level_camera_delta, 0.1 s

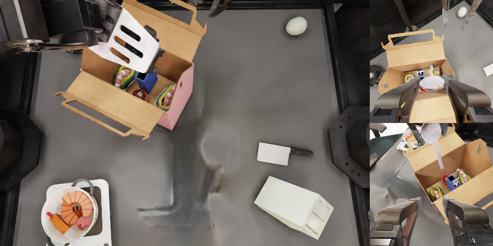R 33 391 303, -55 68 -49, -54 16 82, 29. L -75 381 236, 31 84 44, 81 0 -58, 35. Camera 698, -1 97 24, 100 1 0

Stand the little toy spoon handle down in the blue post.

R503499509491517499501 L468521508483495512465
